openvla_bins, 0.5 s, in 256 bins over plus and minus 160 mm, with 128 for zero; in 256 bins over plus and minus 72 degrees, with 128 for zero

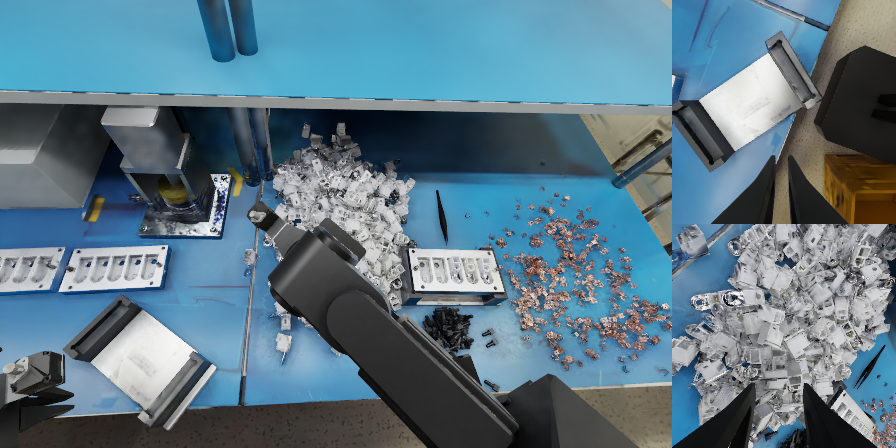R -17 55 459, 3 6 100, 65 -76 3, 35. L -306 199 343, 24 37 90, 41 80 -44, 9. Camera 553, 8 -50 -86

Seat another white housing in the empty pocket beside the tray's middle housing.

128 128 129 128 128 128 92 128 128 128 128 128 128 23
